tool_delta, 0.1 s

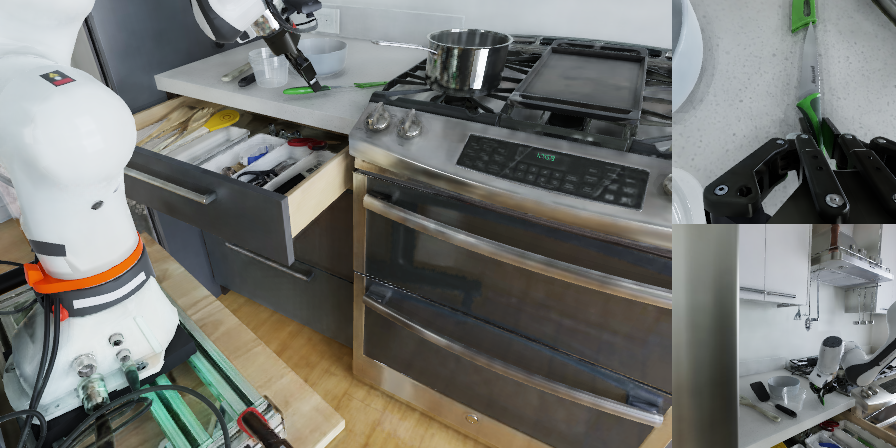R -58 343 1043, 47 86 21, 40 0 -92, 17. Camera 369, -1 59 81, 100 2 0

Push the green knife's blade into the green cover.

R513497515500500500483
